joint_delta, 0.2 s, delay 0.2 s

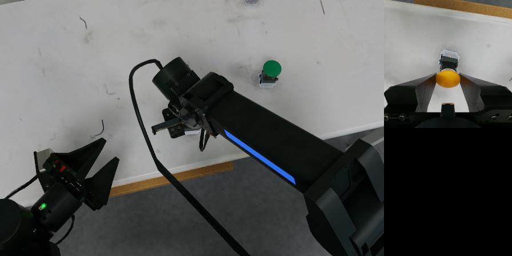R joints 33 131 99 -44 6 21, 422 -4 75, 25 4 -97, -17 98 0, 41. L joints 11 94 21 62 59 -93, 341 157 202, 65 -75 -9, -24 -9 -97, 70. Camera 172 40 817, 30 -5 -95, -18 -98 0

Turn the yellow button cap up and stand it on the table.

R499508508490510507459 L500500500500500500502
